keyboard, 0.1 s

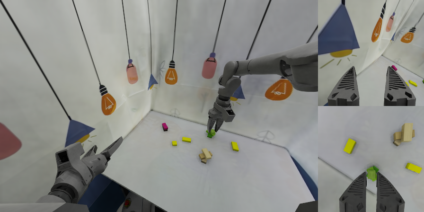R 355 538 528, 0 100 -1, -99 0 -13, 39. L -235 417 328, 0 38 93, 95 -30 12, 119. Base. Camera 588, 0 55 84, 100 1 0

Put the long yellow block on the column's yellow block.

R> a1 r3 s1 z3
